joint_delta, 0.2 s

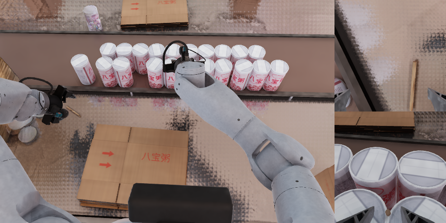R joints -38 -79 31 -68 71 29 -44, 656 12 163, 81 12 -57, 14 -99 -1, 22. L joints -25 -52 99 -76 -25 -24 12, 496 422 85, 50 -20 -84, -73 43 -53, 70. Camera 9 4 880, 51 6 -86, 6 -100 -3

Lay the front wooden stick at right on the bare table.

R501492493524493488516499 L500500500500500500500499
